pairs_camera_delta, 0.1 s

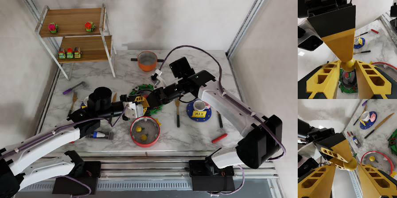R -3 17 673, -86 40 32, 31 -9 95, 46. L -21 21 680, 89 -15 43, 12 99 8, 29. Camera 850, 1 -50 -86

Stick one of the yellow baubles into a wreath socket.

R: position x=-5 y=-1 z=+9 rotation rx=+0.9 ry=+1.6 rz=+1.2 grip=-1 | L: rotation rx=+0.0 ry=+0.0 rz=+0.0 grip=-6
